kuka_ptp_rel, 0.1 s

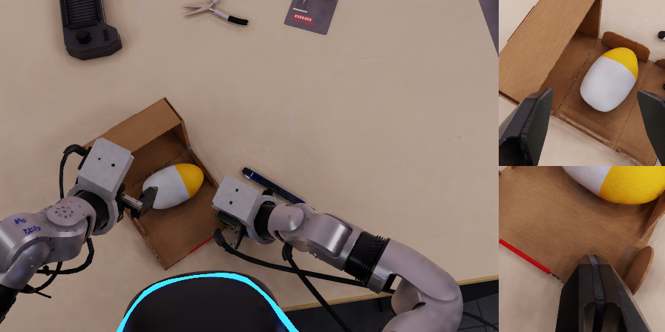R joints -47 -46 52 -7 48 35 10, 297 -16 12, 38 65 -65, 87 -50 1, 0. L joints -54 63 -29 -19 -88 59 22, 332 103 116, 61 -38 -69, -56 -83 -4, 66. Camera 30 -26 815, 40 -5 -92, -13 -99 0

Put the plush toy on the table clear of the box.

L: PTP_REL {A1 -0.64, A2 -0.31, A3 -0.14, A4 -0.04, A5 -1.53, A6 0.95, A7 0.96}
L: GRIP(81.3)
